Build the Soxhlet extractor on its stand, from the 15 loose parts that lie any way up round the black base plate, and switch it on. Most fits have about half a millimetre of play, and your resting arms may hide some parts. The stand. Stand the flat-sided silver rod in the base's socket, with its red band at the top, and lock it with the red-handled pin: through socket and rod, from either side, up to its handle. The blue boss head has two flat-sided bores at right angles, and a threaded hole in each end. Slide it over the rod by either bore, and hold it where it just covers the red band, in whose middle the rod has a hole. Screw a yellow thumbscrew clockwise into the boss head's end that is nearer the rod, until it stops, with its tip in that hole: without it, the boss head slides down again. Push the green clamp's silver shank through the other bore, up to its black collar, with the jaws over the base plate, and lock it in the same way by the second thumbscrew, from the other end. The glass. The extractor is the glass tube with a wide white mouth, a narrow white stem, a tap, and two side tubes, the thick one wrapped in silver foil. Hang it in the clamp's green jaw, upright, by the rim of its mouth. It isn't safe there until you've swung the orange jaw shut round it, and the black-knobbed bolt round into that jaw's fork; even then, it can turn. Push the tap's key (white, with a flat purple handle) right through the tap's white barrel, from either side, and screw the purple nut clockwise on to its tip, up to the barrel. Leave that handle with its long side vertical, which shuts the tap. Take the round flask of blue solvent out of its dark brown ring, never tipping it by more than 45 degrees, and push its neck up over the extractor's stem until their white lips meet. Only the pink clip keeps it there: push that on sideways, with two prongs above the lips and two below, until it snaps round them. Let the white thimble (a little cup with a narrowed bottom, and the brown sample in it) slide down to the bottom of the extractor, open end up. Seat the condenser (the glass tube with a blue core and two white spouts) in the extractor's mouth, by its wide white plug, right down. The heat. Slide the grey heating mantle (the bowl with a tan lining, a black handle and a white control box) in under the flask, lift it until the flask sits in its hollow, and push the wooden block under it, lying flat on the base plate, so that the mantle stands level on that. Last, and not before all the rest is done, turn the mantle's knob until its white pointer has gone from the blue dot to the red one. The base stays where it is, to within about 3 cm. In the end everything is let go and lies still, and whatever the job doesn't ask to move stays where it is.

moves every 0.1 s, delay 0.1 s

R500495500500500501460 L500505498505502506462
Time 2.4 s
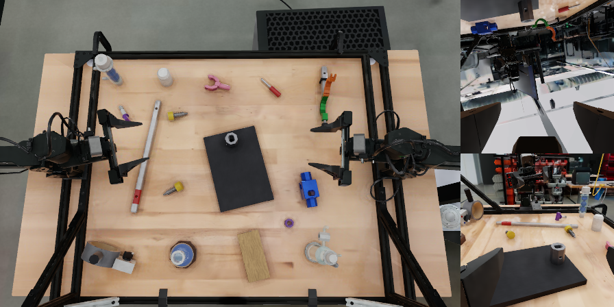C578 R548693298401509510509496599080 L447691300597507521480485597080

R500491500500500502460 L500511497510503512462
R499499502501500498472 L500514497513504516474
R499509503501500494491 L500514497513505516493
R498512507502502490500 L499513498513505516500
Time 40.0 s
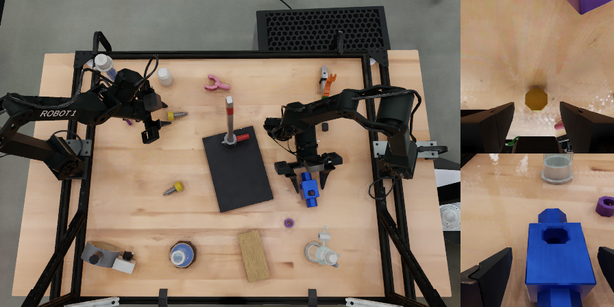C578 R555730273514550414401499484066 L451732330562577514477501597049

R500503497500500501500 L502504500
R500503497 L502504501
R500503496 L502504501
R501503496 L502504501
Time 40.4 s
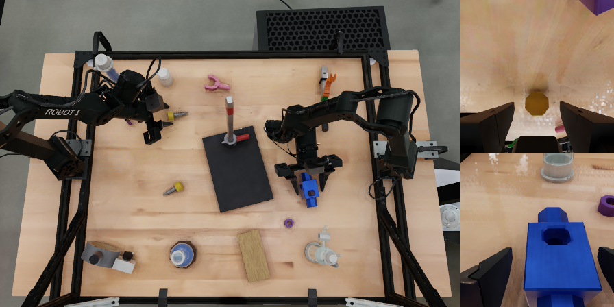C578 R555731272513550414401498484066 L452734331562577513477501597049

R501504496 L502504501
R501504496 L502504501
R500503497 L502504500
L501502500
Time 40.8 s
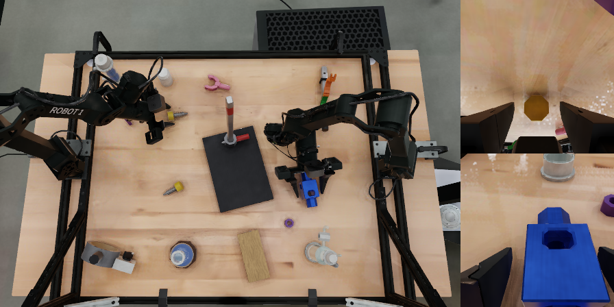C578 R556733270513550414401498484066 L453735331562577513477501597049

hold
hold
hold
R500500500499501500460 L500500500500499500460
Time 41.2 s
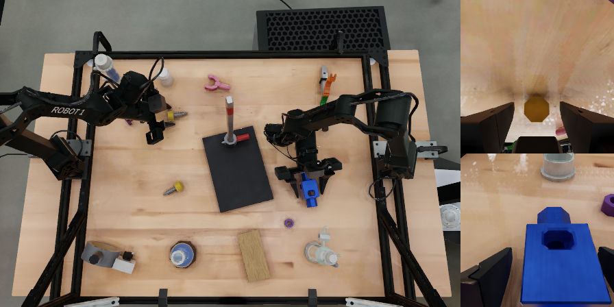C578 R556733270513550414401498484066 L453736331562577514477501597049

R500500500499501500460 L500500500500500500460
R500500500500500500460 L500501500500500500463
R501500500500500500460 L501500500500500500475
R500500500500500501460 L500500501500499500475
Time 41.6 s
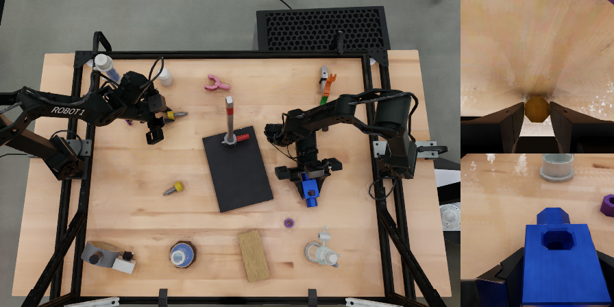C578 R556733270513550414401498484042 L453736331562577514477501597025

R500500500500500500460 L500499501500500500475
hold
hold
hold
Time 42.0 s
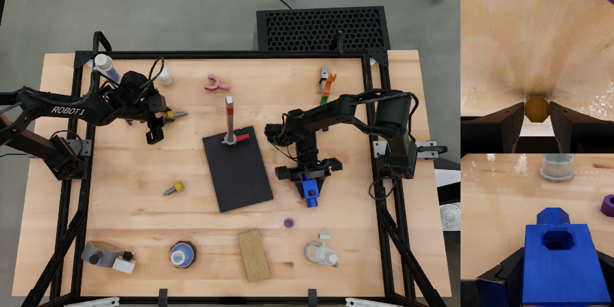C578 R556733270513550414401498484042 L453736331562577514477501597025

hold
R499494500 L500494499
R500488500 L501488499
R499486501 L500486499
R497486502501501499490 L501486498498499497490
